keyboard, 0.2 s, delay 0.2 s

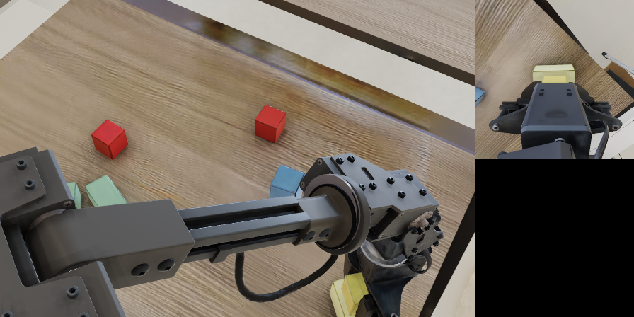R 116 516 217, 0 100 0, 18 0 -98, 29. Camera 585, 0 81 58, 100 0 0

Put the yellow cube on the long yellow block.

> f6 x13
